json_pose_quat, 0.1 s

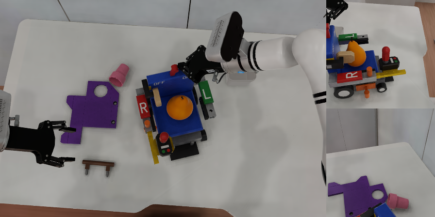R 483 -22 229, 21 67 -71, 96 -30 0, 0. L 285 231 240, 5 -68 -73, -100 -7 0, 61. Camera 160 18 920, 30 1 -95, 2 -100 0
{"right": {"position": [0.483, -0.022, 0.229], "rotation": [0.224, -0.744, -0.549, -0.308], "gripper": 0.000}, "left": {"position": [0.285, 0.231, 0.240], "rotation": [0.251, 0.678, -0.636, 0.269], "gripper": 0.061}}

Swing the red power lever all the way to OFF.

{"right": {"position": [0.477, -0.004, 0.228], "rotation": [0.227, -0.741, -0.552, -0.307]}, "left": {"position": [0.286, 0.231, 0.240]}}
